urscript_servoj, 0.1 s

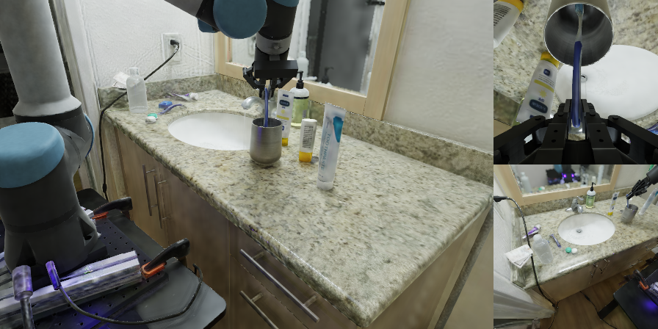R joints -216 -90 117 -122 -56 97, 539 -61 176, 40 40 -83, -74 68 -3, 10. Camera -92 -575 379, 66 60 -46, 68 -73 2
servoj([-3.7769, -1.5705, 2.0362, -2.1341, -0.9813, 1.7016])
rq_move(224)

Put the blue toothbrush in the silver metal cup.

servoj([-3.7777, -1.5665, 2.0436, -2.1444, -0.9810, 1.7008])
rq_move(255)
